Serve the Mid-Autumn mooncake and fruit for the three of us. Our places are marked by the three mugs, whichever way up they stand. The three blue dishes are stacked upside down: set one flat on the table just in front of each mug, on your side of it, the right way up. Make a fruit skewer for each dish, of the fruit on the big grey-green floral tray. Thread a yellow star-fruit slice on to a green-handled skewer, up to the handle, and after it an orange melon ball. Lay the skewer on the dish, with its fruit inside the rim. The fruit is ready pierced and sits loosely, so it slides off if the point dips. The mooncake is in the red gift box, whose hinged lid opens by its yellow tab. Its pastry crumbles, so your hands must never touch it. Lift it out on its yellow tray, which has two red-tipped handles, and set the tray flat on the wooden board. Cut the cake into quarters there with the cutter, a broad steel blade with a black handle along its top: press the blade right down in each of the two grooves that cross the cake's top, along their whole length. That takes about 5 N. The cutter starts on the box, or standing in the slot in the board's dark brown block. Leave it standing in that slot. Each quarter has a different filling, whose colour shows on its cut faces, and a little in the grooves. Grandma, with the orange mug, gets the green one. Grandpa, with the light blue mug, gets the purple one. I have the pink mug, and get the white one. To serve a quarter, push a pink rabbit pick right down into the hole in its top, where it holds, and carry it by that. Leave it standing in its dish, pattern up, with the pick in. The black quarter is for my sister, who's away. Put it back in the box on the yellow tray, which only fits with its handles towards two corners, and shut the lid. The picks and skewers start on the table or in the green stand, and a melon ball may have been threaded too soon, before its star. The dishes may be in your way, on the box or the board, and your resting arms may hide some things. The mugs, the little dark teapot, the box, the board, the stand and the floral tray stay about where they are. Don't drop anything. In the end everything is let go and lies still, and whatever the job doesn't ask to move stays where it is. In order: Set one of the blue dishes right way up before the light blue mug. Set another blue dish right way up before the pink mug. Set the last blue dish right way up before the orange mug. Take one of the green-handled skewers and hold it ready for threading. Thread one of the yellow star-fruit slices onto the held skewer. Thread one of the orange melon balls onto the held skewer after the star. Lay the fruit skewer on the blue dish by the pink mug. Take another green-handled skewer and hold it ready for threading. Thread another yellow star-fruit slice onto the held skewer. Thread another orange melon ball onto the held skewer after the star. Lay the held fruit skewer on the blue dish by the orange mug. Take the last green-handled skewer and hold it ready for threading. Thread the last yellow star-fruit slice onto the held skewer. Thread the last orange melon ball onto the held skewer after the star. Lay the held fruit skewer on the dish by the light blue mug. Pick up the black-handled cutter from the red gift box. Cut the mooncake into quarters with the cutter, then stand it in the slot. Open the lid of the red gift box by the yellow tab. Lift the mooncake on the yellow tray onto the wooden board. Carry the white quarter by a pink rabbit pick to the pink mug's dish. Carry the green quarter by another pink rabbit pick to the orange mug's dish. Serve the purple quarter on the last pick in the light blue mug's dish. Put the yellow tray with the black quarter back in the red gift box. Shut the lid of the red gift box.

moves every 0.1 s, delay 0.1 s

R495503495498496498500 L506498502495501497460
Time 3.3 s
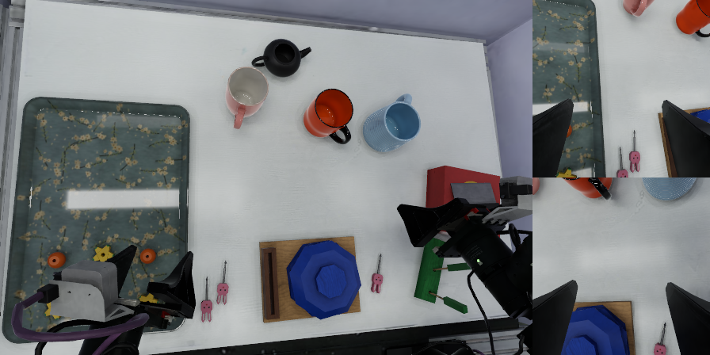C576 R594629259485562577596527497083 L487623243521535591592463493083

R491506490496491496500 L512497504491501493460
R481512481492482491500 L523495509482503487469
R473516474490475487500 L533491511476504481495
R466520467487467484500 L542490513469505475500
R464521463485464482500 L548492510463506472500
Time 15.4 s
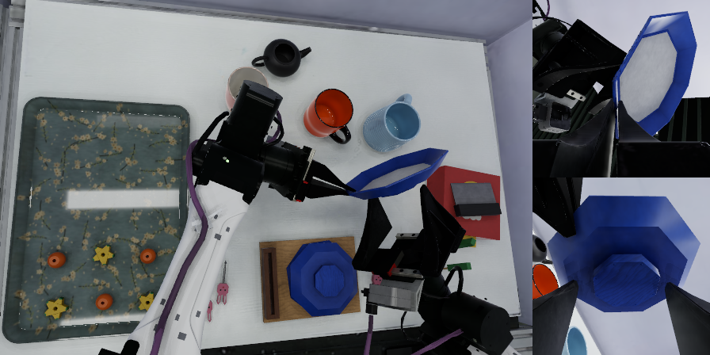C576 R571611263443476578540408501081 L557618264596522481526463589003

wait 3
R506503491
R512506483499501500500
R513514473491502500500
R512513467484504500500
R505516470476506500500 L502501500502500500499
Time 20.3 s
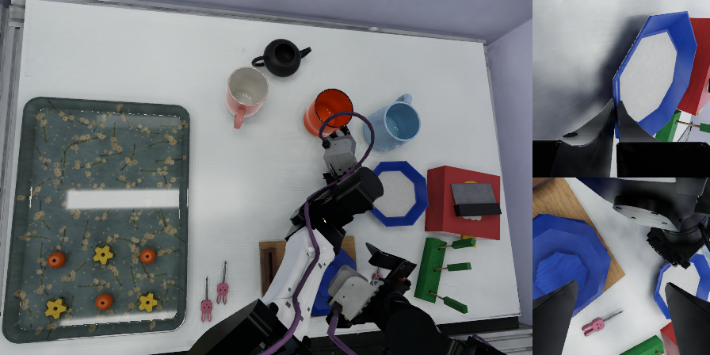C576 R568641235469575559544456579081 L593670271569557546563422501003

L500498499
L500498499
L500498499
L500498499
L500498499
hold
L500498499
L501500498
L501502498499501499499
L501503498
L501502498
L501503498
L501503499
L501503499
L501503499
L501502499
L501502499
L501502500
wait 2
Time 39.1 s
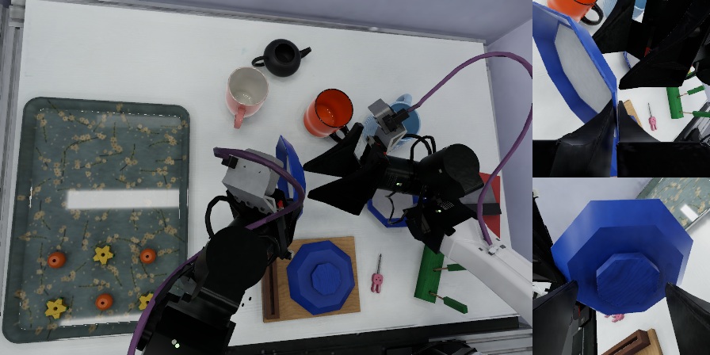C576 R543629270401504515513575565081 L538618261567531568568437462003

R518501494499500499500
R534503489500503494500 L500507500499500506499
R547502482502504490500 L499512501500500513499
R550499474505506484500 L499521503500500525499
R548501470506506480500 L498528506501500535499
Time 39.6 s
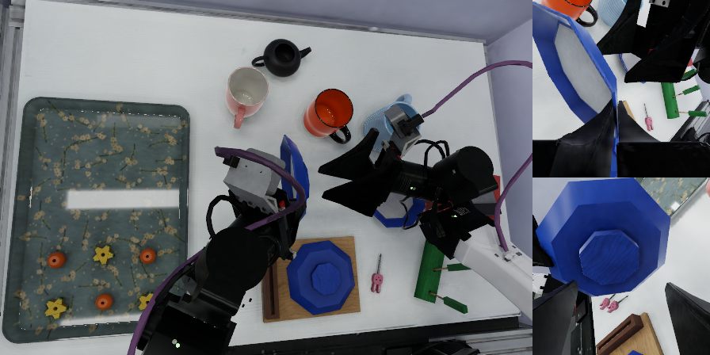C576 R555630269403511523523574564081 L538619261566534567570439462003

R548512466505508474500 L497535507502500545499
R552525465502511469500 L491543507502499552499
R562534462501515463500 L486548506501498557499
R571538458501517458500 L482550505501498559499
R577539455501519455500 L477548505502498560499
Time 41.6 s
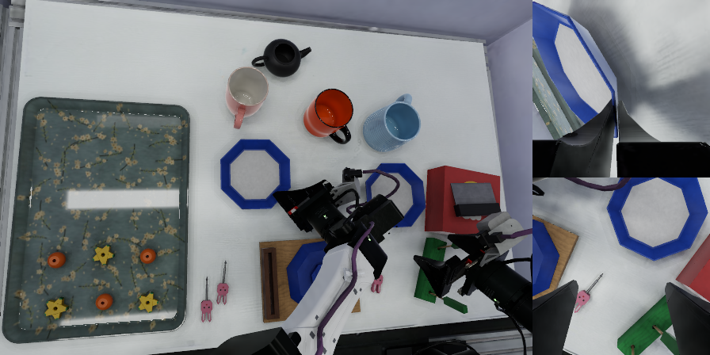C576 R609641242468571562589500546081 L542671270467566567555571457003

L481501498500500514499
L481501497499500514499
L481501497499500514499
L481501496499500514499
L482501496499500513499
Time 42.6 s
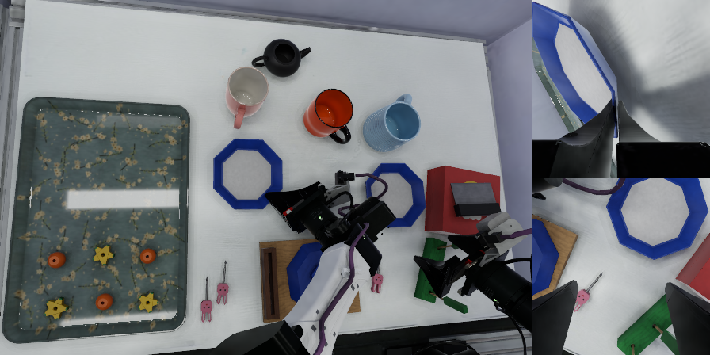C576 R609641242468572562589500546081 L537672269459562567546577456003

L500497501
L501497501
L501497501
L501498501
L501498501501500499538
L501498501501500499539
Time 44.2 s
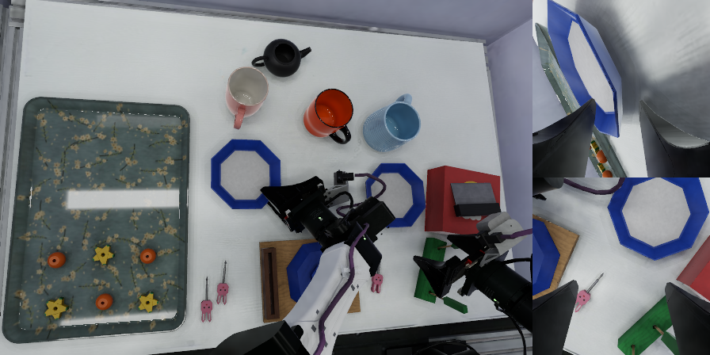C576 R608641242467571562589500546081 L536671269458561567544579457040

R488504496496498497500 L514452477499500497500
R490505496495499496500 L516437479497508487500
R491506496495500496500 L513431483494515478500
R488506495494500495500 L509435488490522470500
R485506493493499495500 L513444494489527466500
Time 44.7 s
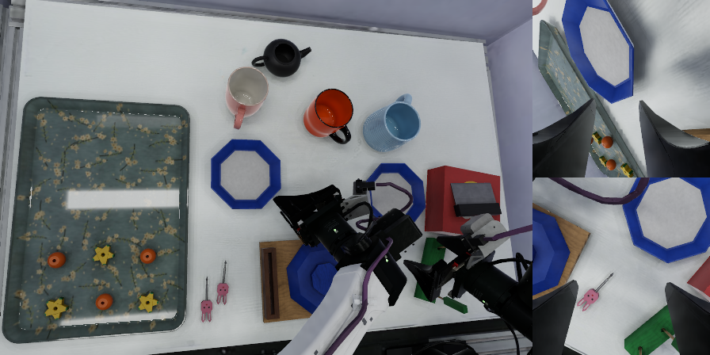C576 R603643240466574558586500551081 L541652261476571566553567448040

R483507493492499494500 L516458499487530465500
R483506493493499494500 L520469499486533465500
R483505493493500493500 L525472497486536465500
R483505493493500493500 L528468494487537463500
R482505493493500492500 L529462492488538461500
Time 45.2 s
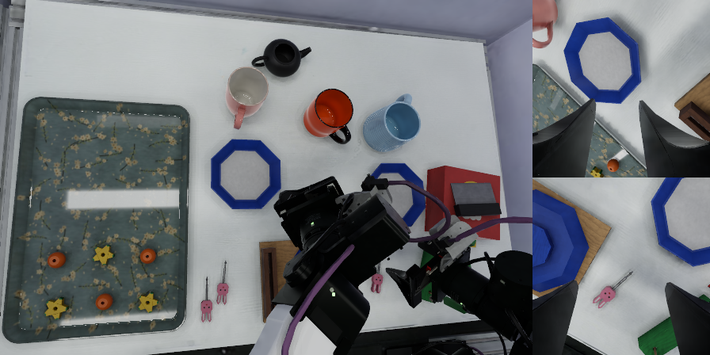C576 R594646237466580549582500557081 L541636262529579554557531424040

R481506492492499492500 L529459489488538460500
R471510489490497490500 L528457487488538460500
R462513485487495488500 L529454485488538459500
R457516483486494487500 L529447484489539457500
R459516482486495486500 L528446483489539457500
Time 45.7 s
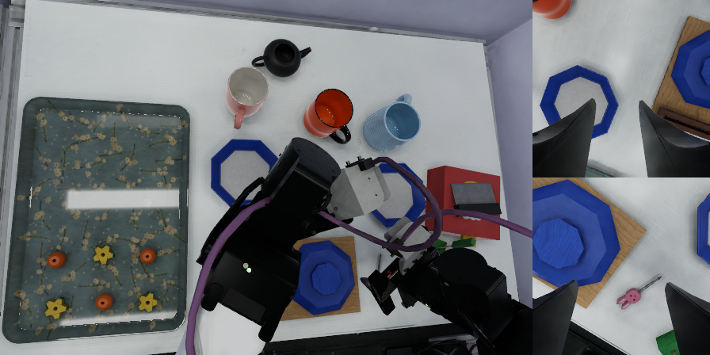C576 R580651232469589534575501566081 L544622262576560525534497406040

R467514484488497487500 L525454482488538459500
R471511486489497488500 L521460482486537461500
R478509487491498489500 L517465482488532467500
R482508488492498490500 L514467485492527471500
R491505490495499492500 L510475487496519480500
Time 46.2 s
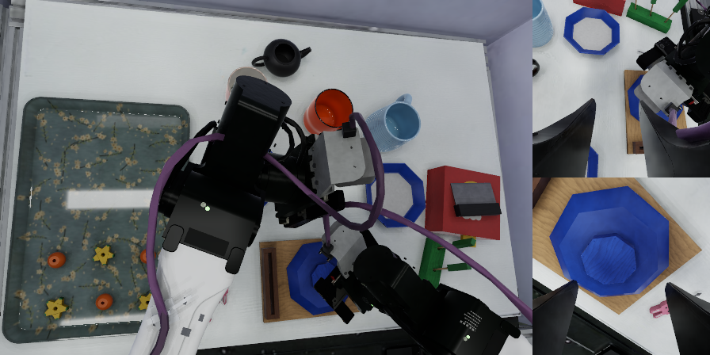C576 R566656227477595520570502571081 L549609260597524490496477403040

R498502493497500493500 L508482490498513487500
R503500495498501495500 L506491494498509492500
R503498496499501495500 L505495498498506495500
R503499496499501495500 L504498499498505496500
R503499496499501495500 L504499501498504497500
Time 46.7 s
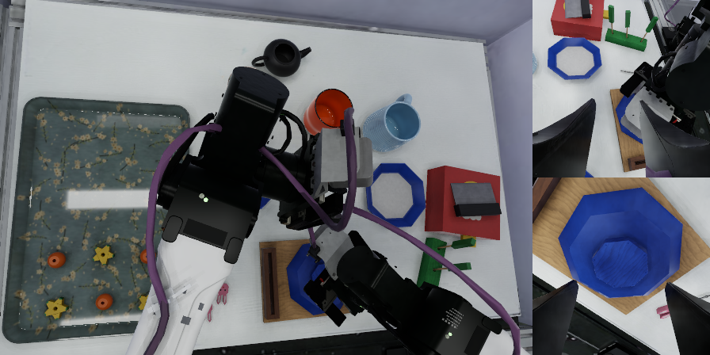C576 R565657226479596518570502571081 L550604257597515482485478404040

R503500498499500496500 L504501501497503498500
R504501499500500496500 L503501500498502499500
R503501500
L501498498
hold
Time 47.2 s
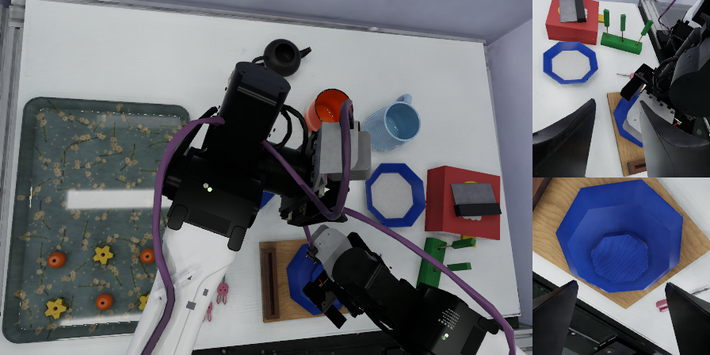C576 R566657225483597517570500571081 L551605258597512479482476404040

hold
hold
hold
R498506500500496501500 L507503501501501498500
R497512500500492501500 L514507502503502497500
R497522500500489501500 L520511502504503495500
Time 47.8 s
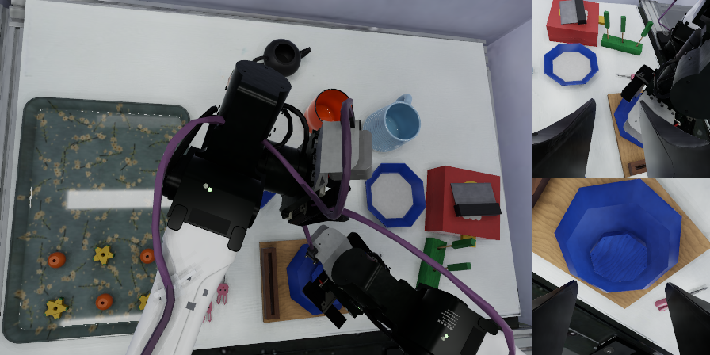C576 R565657226483597518570499572081 L551604259597511479482478404040

R497532499499486501500 L525514500504504495500
R498534497499488501500 L520510499503503496500
R496529499499490502500 L512504501503502497500
R495517500500493503500 L505504502
R494509500500495504500 L502507501
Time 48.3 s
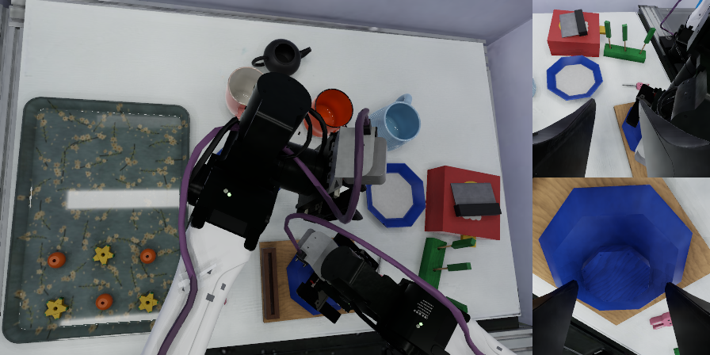C576 R566666226483597516562498578081 L557606258597507476477484404040

R496506498499496503500 L501509501
R498506496498497502500 L501510500
R499506496498497502500 L501510500
R500506495498497501500 L501508500
R500505496498497501500 L501505501
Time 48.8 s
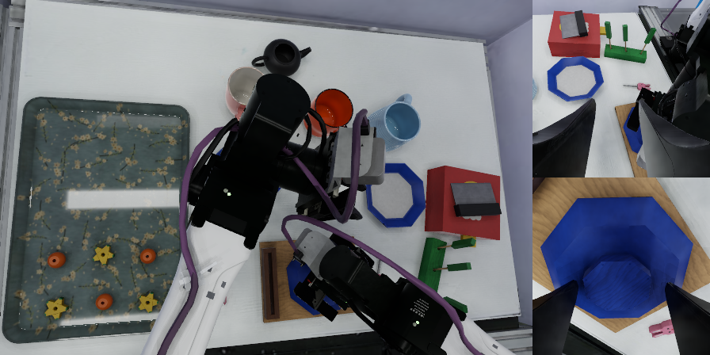C576 R565667226481597517561498579081 L558607259597507476477483404040

R500503498
R499501499
hold
hold
hold
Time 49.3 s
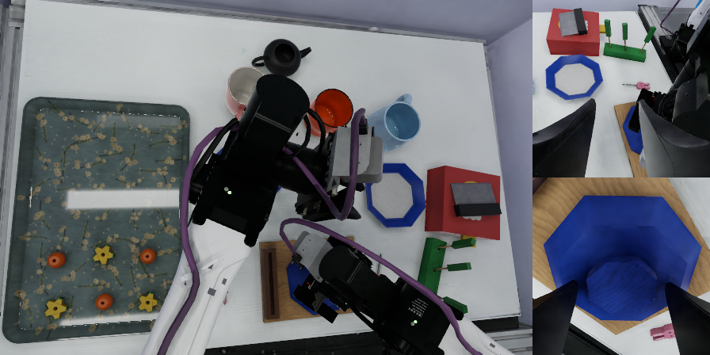C576 R565668225480597515559500581081 L558608259597507476477482404040

R501500501500501500460
R501500500500501500460
R501500500500501500460
R500500500500501500460
R501500500500501500460
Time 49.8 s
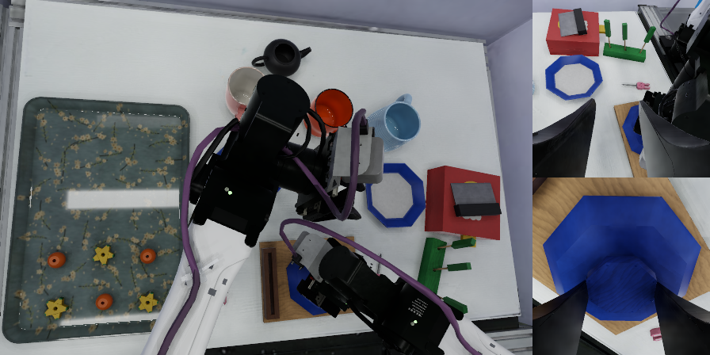C576 R565668225480597515559500581060 L558608259597507475477482404040

R500500500500500500460
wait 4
R501489500
R501477500
R506454504506499502490
R510432509513497504490
R520413519526492510490
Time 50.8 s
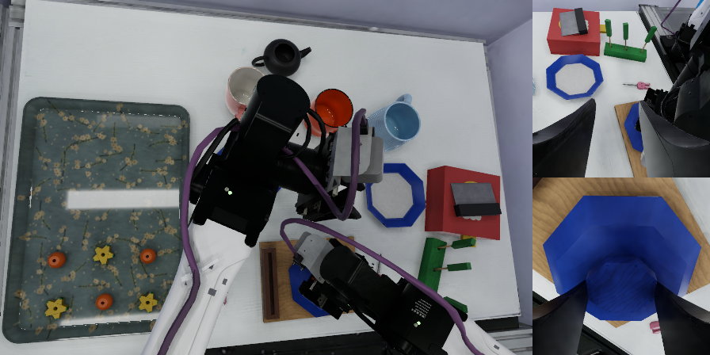C576 R566663225480597515559500581060 L558608259597507476477482404040

R530403526536489513490
R538405533543489514490
R542414536546490513490
R534431539547493514490
R524440543548495516490
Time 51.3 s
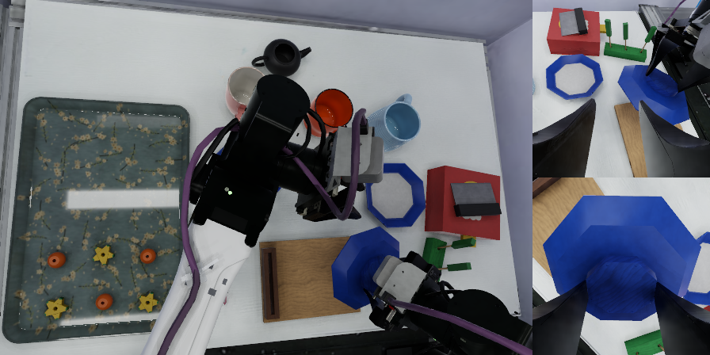C576 R578631233456574551552475581060 L558608259597507476477482404040

R513449545548498520490
R505450546548500523490
R497452543546502525490
R492450540544502527490
R491447536542503527490
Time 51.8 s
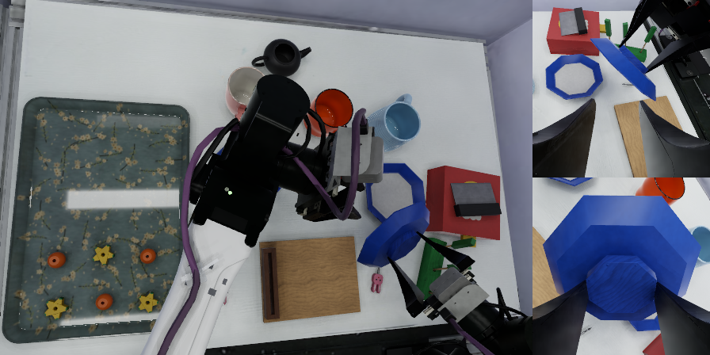C576 R584629245447538576561455565060 L558608259597508476478482404040

R493444533541504527490
R495442529539504526490
R497444526538505525490
R500445522535505524490
R502445518533505523490
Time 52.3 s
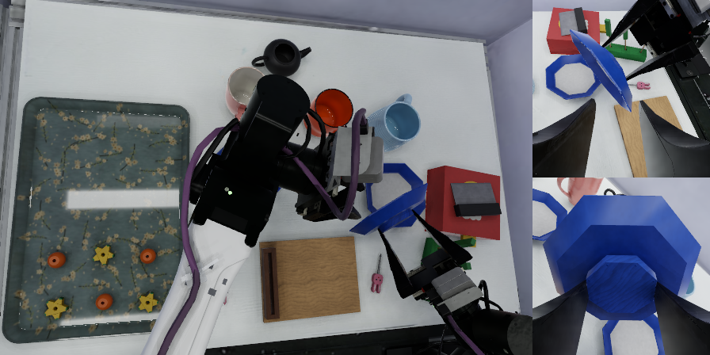C576 R581628255446504584573452549060 L558608259597508476478482404040

R504443512528504520490 L507500498
R506445506523504517490 L514500496
R507450501518503514490 L521501494
R507459500513503511490 L525502494
R507470501509503508490 L525503495
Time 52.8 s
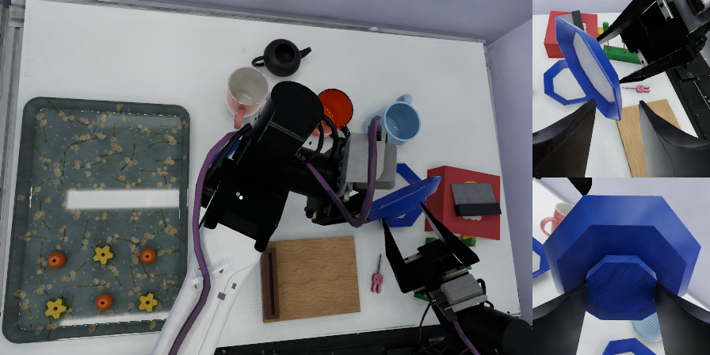C576 R581620257447483583579454540060 L563608256596508474476483404040

R507475501507503507490 L524504498
R506477501507503506490 L516505501
R505481501506502505490 L509506504
R503485500504501503490 L503505505
R501490500 L500504505
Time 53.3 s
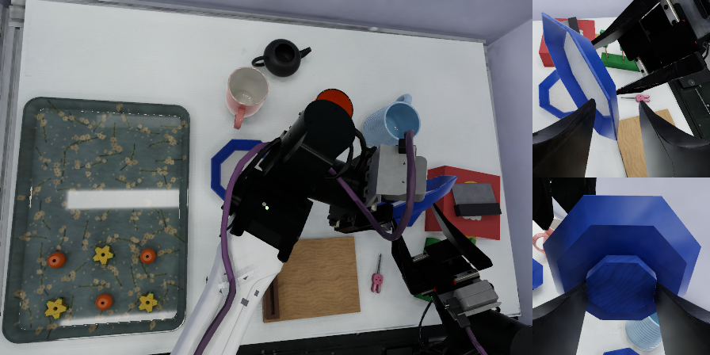C576 R582616258451475583582456536060 L569608255596508474476484404040

R499495500 L500505504
R498498501 L500505504
R498501502 L500504504
R498502501 L500502503
R498503501 L499501502
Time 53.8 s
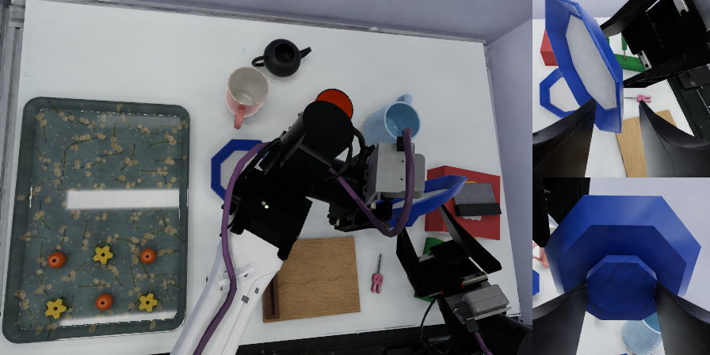C576 R583613258451473583583457535060 L569609255597508475477482404040

R498505501
R498505501
R498505501
R499504500 L500500499500500500460
R499504500 L500500499500500500460
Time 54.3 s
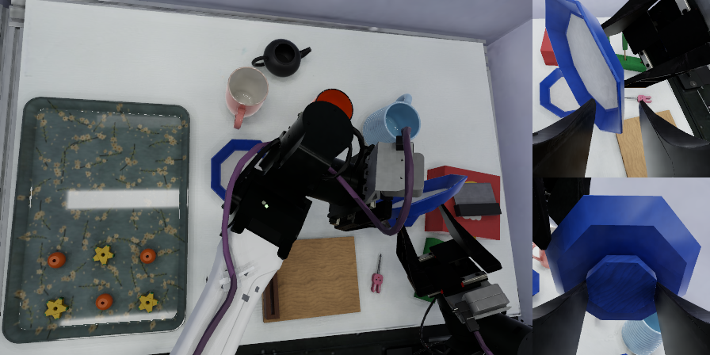C576 R583614258451474583583457535060 L569609256597508475477482404026

R499503500 L500500500500500500474
R498501499 L500499503
R498501499 L500499503
L500499502
L500498502
L500498502
L500499502
L500499502
L500498502
L500498502
L500498502
L500499502
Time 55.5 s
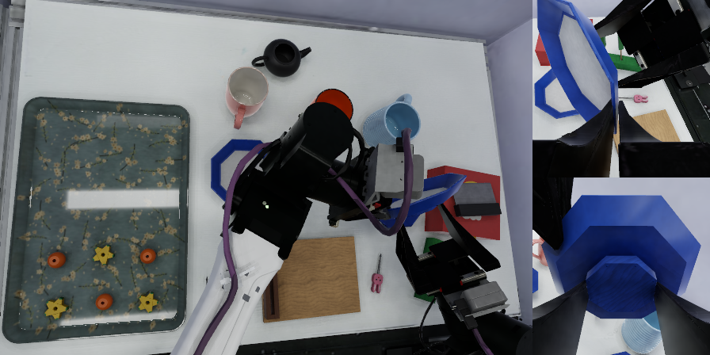C576 R583614258452474584583457535060 L569609254596507474475481405003

L500499502
L500498502
L500499502
L500499502
L500499502
L500499502
L500499502
L500499501
L500499502
L501499501
L500499501
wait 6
R500501500500500500523
R500501500500500500523
R500501500500500500521
R503502501 L499497492499505499499
R504503502 L499495487498508498499
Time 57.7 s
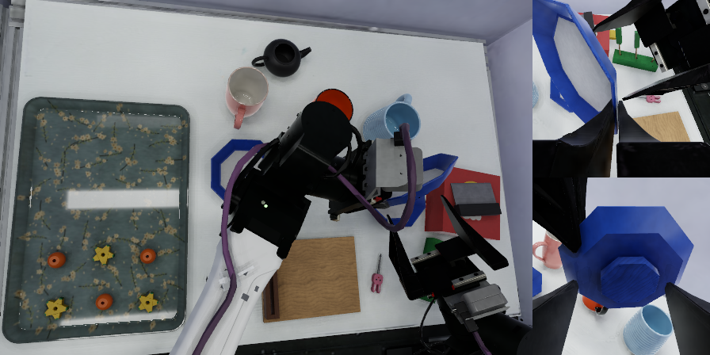C576 R582613258450473582582456536081 L570610259598510483484483403003

R504503502499503500500 L499495486498509498499
R504502502 L499495486498509498499
R504502502 L499496487498508498499
R503501502 L499496489498506499499
R508504493498502500500 L500497493499504499499
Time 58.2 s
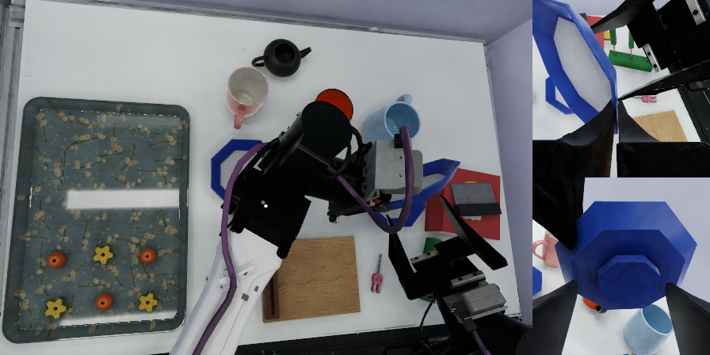C576 R582614258450474583582456536081 L569610257597508477479483404003

R512507484 L500498496
R517514482490502500500 L499504499504501502499
R519517484483503500500 L498510501509500505499
R516525497472504499500 L496521502517500509499
R514536506463505498500 L494534503522499513499
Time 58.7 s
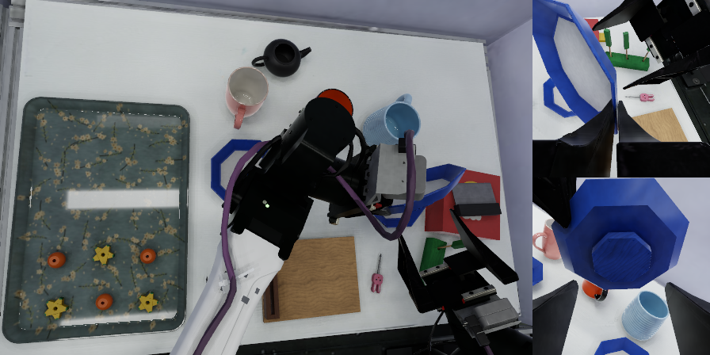C576 R588616252452480585583459537081 L569607256596510475476490403003

R512539514459505497500 L492552504529497519499
R512541512459505498500 L491566504534497524499
R509539506464503498500 L489573504539497527499
R506533501469502499500 L486571505543498528499
R503526498475500500500 L482569506545498529499
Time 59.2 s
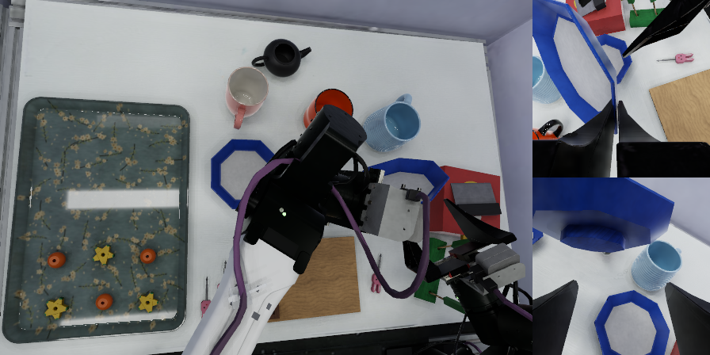C576 R593626258460518590585471543081 L568624257592538486476522405003

R502518498478500502500 L479561507547498528499
R502514500480501502500 L480551510549499527499
R502511500481501503500 L482546515551499525499
R502509500481501503500 L485538519549499522499
R502509500482501503500 L486532521545498519499
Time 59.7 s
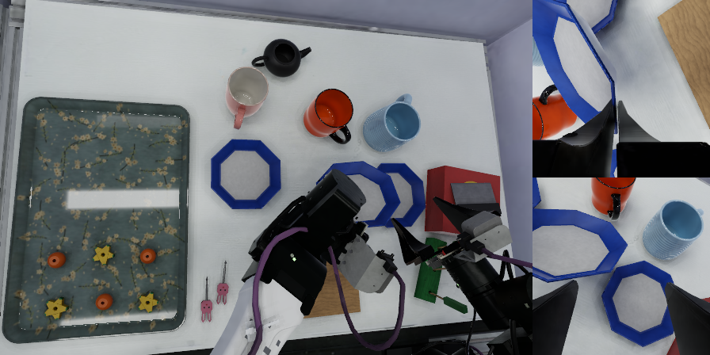C576 R595633259464540585586480546081 L563647254574566509462553424003

R502508500482501503500 L488525524538498515499
R501508499483500503500 L490520525533498511499
R501507498484500503500 L492516523526498508499
R501506498484500503500 L494517520520498506499
R500505498484501503500 L496518516514498504499
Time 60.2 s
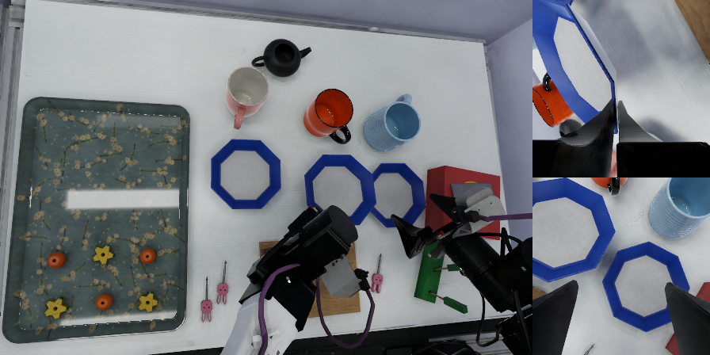C576 R597637261467555577587487547081 L560657258565570530453568443003

R501504499484501503500 L497522513509498504499
R500503498487501503500 L496528510506499504499
R500503497488501503500 L495531508504499505499
R499502496490500503500 L494529507504499504499
R499499497491500504500 L494527507504499504499
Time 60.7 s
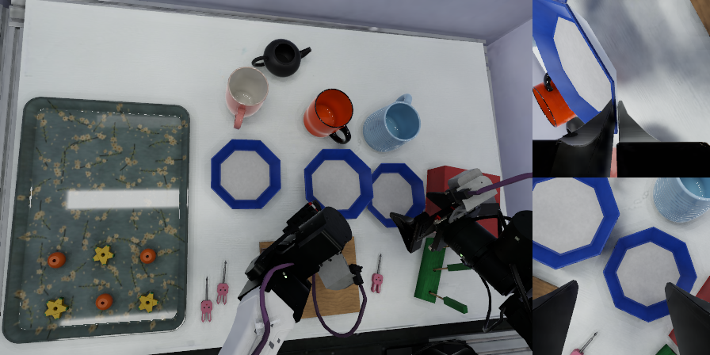C576 R598641262469566568588493546081 L561662261565568533453571447003

R500498498492501504500 L494525505503498504499
R500498498492501504500 L494525504503499504499
R498497498493501504500 L493522503503498504499
R497496498495500504500 L492519503503498504499
R497495497497500504500 L492515502503498504499
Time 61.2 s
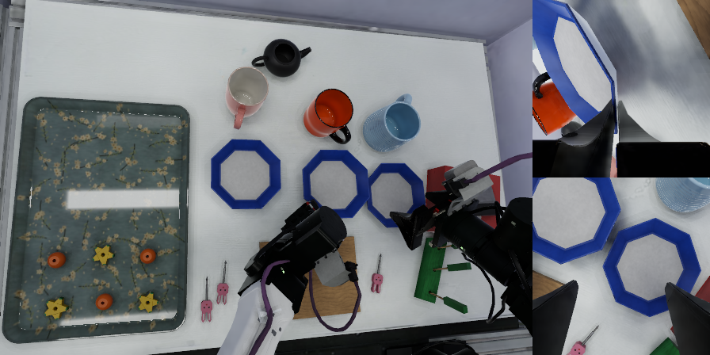C576 R599642262470571564589496546081 L561666262565568534453571447003

R497493498498500504500 L492513503503498504499
R497493498498500504500 L491514503502498505499
R497493498498500504500 L491514502502498505499
R497493499499500503500 L492514501501499505499
R498496499 L494510500501499503499
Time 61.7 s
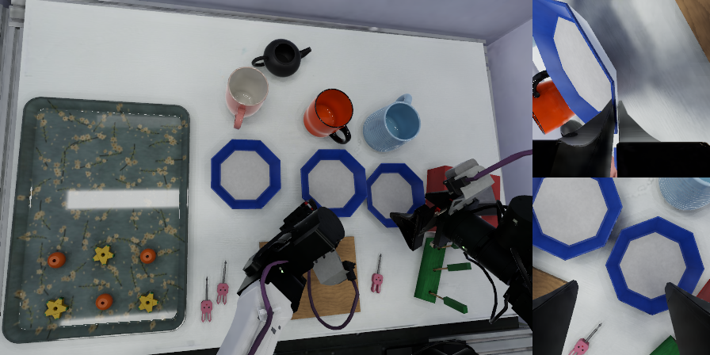C576 R598641262469571563589499546081 L560668262564569535452571448003

R499499499 L497504501
hold
L501497501
L501497501
L501498500
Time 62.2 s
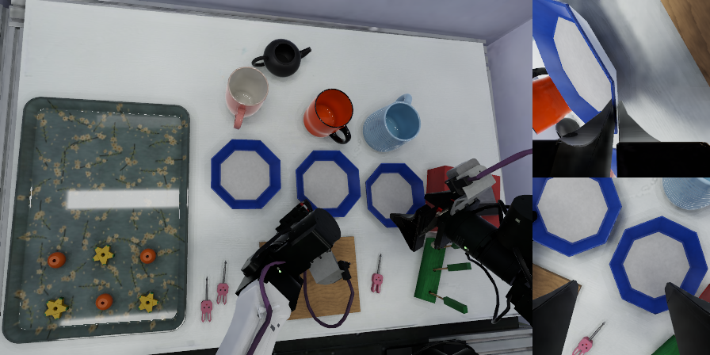C576 R598641261468572562589500546081 L559670262562569536451571448003

hold
R509494501501500500466 L501498500500500500533
R518490501501500500466 L501498500500500500533
R535481501501499500476 L501498500500500500527
R545474499
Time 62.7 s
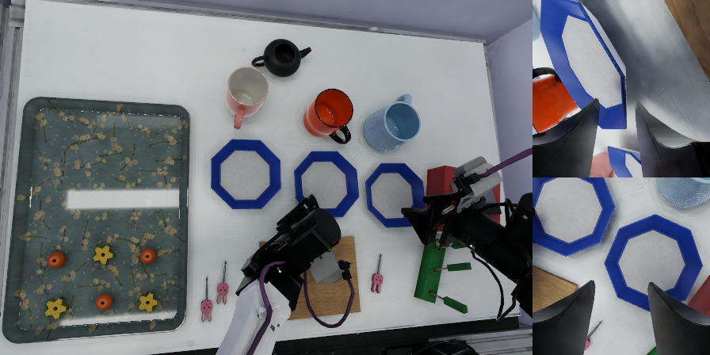C576 R603639263469572563590501543048 L559669262563569537452571449034

R556467496501496499500 L493493496
R560464493501494498500 L487486493
R561463491500492498500 L483466488498500500500
R560467490498491499500 L480449484
R552476490496489500500 L508454474484497495500
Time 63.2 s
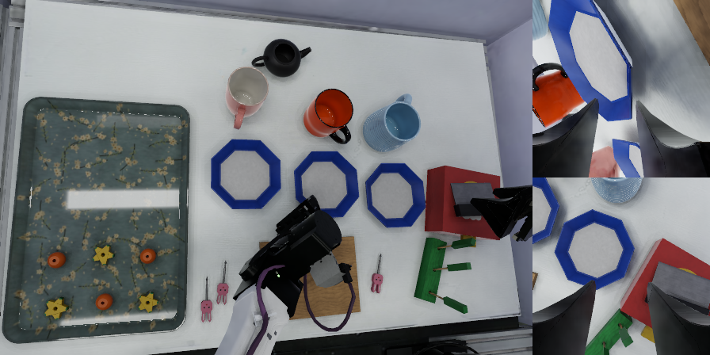C576 R632622266474568568593498537048 L557662261563568538453572450034

R546484489495489501500 L539467466471494489500
R530490488495489502500 L567488458458492485500
R519492489496489502500 L578509447448491484500
R504497491496490502500 L577522443443490485500
R495502492497492502500 L575520445442488485500
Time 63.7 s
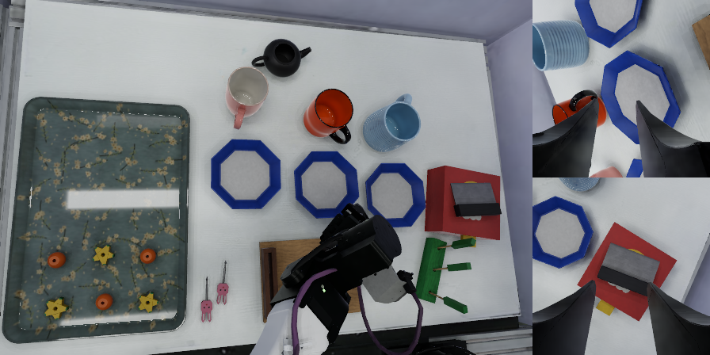C576 R650614265473570566591498541048 L581649252575563521471560426034

R491506493497493502500 L577511448442487483500
R491506495498495502500 L580502449443488481500
R492505496499496502500 L579498452446488481500
R493504497499496502500 L577495455450489481500
R494504498499497502500 L564493462458491484500
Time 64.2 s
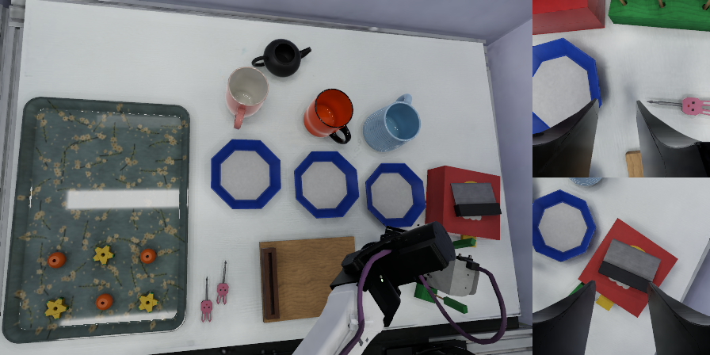C576 R649614264470571564590499544048 L610653238586550499492512401034

R495504498499498502500 L552491469465493486500
R497504499 L532490480476496490500
R498504499 L518489489485497493500
R499502499 L509490494491499496500
L506493495494500497500
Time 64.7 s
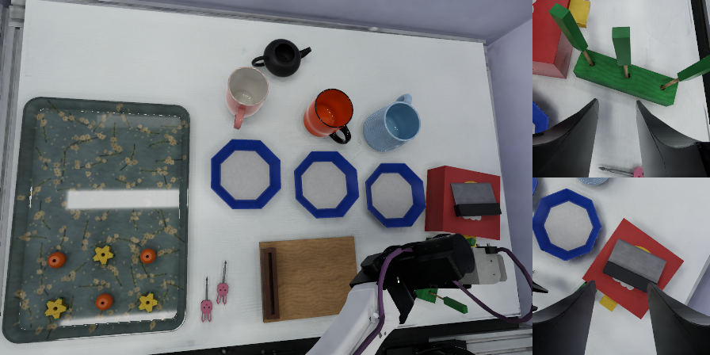C576 R648615263467571563589501546048 L622653232592539495500486401034

L505495495496501498500
L504496495496501498500
L504498495497501499500
L503500496
L502502497
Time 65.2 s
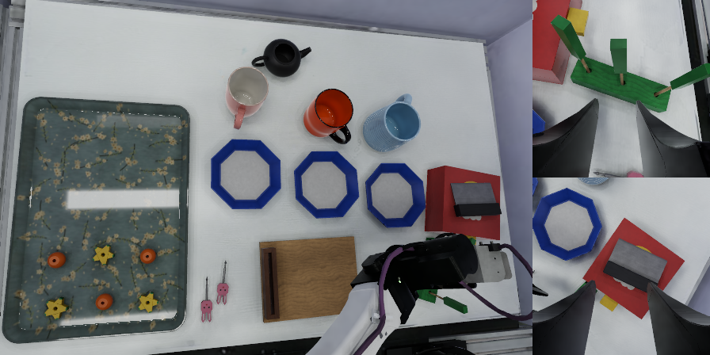C576 R648615263467571563589501546048 L623651231593537493500483401034

L501503498
L500503498
hold
hold
hold
